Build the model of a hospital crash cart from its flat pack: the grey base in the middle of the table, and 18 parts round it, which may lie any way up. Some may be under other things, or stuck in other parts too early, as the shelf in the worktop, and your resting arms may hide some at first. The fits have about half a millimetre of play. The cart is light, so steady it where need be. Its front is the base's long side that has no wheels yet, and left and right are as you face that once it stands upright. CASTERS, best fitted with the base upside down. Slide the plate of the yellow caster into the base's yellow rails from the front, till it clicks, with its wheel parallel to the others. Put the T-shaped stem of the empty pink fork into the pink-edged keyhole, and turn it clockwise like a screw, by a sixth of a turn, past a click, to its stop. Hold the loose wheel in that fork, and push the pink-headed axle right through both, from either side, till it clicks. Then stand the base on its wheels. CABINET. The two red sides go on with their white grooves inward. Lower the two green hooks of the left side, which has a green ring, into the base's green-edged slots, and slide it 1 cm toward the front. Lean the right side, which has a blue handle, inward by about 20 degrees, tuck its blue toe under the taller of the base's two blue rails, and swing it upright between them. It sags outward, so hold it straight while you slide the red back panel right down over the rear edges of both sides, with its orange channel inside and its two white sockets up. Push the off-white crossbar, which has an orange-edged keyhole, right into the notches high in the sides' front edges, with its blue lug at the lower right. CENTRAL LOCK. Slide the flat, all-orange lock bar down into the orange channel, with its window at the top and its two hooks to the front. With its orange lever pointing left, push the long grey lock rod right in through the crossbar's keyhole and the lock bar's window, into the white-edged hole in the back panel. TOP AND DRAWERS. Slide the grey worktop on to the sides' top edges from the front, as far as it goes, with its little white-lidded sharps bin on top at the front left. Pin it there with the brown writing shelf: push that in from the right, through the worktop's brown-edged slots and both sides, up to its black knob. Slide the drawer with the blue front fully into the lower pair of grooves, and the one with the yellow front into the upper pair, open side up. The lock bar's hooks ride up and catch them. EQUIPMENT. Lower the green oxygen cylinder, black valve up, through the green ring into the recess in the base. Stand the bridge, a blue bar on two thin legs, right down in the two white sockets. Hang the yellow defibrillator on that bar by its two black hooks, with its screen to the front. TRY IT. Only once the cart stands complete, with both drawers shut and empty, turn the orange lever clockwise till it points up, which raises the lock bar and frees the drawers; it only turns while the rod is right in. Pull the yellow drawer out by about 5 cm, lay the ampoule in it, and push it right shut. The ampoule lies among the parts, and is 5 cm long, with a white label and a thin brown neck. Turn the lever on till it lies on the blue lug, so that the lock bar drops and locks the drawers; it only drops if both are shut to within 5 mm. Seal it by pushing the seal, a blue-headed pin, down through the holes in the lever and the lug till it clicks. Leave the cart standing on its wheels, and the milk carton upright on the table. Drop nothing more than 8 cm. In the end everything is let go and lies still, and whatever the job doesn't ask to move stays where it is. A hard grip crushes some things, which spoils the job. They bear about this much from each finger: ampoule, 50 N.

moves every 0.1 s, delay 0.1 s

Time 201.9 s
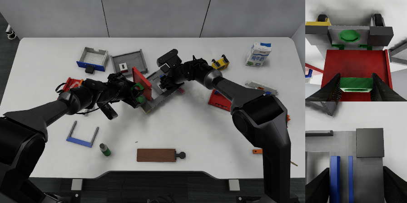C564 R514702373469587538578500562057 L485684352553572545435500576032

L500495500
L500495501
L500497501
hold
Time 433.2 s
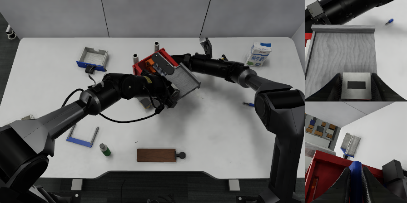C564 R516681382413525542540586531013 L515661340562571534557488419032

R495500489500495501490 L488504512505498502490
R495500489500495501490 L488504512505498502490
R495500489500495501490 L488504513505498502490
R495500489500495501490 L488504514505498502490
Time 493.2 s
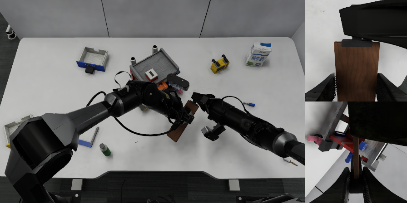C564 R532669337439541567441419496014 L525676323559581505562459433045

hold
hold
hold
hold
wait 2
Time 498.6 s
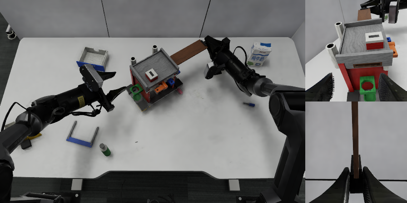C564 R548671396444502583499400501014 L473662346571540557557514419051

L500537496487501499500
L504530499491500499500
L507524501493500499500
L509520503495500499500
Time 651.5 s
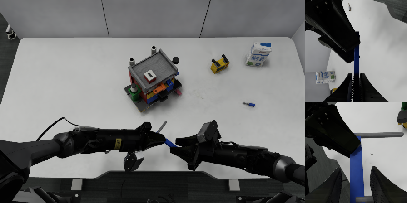C564 R514674298413541528547547575033 L507674303589543513462587470006

R504496500
R508492499500500501500
R513490498
R516489496499500502500
R520488496502501501500
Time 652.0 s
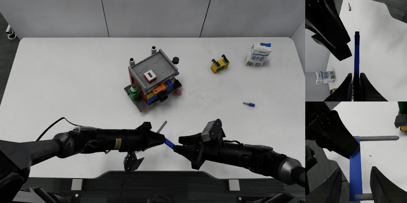C564 R517671299413540529547547575033 L507674303589543513462587470006

R523487497503502500500
R519484505508506501500
R513482513511509501500
R508484518511510502500 L501492513502496500495
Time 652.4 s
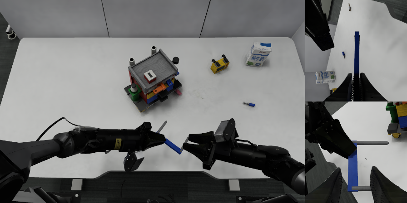C564 R523665299413536535548542577033 L507674303589543513462587469006

R506486521510511501500 L502485527504492499495
R505488521509511501500 L502478539506489498495
R504492515506509500500 L502479532506491497495
R505492516506509500500 L501476532506490497495
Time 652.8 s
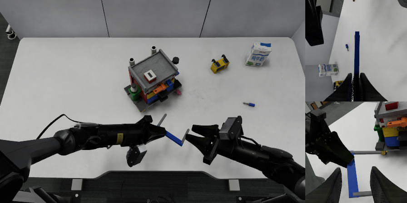C564 R524660305417529547555534576033 L507671309588543520464588469006

R506491517506510500500 L500473534507489497495
R507489520508512500500 L500468539508488496495
R505492515505509500500 L500474530507491497495
R504496509503506499500 L498472529506491497495
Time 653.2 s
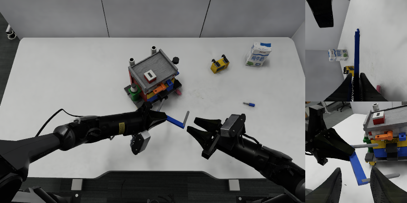C564 R526657310422525557562528573033 L508665320586539532470590469006

R502499504 L497469531507490497495
R501500502 L496464536507489496495
L494462539506487495495
L492463539505486495495
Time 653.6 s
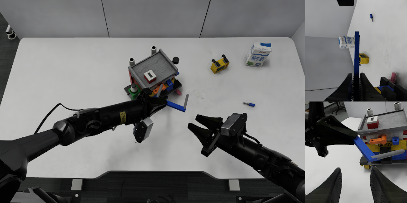C564 R527657311424524560565527571033 L507658329583536542475592471006

L491464538505486495495
L489464538504485495495
L487464539503485495495
L486465539502484495495
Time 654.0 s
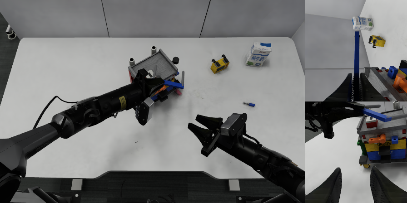C564 R527657311424525561565527571033 L505651340578531554483594470006

L484467539501484495495
L482469539499483495495
L482473536499485496495
L481476535497484495495
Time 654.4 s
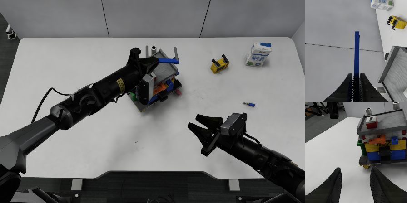C564 R527657311424525561566527571033 L501641352569527567494595469006

L480477536496484494495
L482480530496486495495
L480480530495486494495
L478480532493484493495
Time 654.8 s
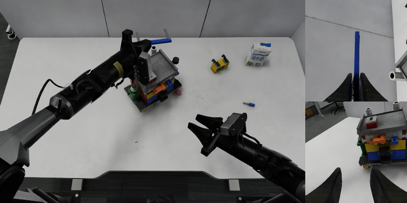C564 R527657311424525561566527571033 L495634364557527578506593463006

L483484525494488494495
L482485524493487493495
L480486525491486491495
L479485527488485489495
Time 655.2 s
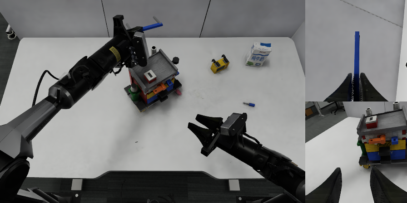C564 R527657311424525561566527571033 L489631373547530583518589458006

L479485526487485488495
L482488521485487487495
L485491518485488487495
L489493513484491487495
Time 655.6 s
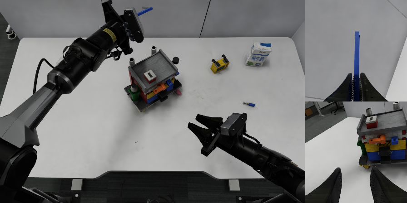C564 R527657311424525561566527571033 L483628382537538585537577449006

L492494510483492487495
L496495505482495486495
L499495502482497486495
L503497497482499486495
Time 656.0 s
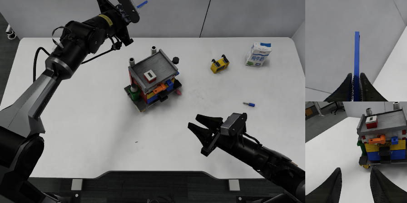C564 R527657311424525561566527571033 L481627385535550579553559439006

L505499493482501486495
L507502489482503487495
L509504485482504488495
L510508481481505490495
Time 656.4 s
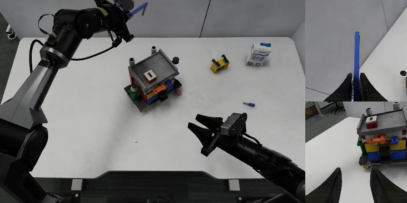C564 R527657311424525561566527571033 L482629383543560567561535429006

L510511478481506491495
L510511477481507491495
L509510478484507492495
L507505483489505494495
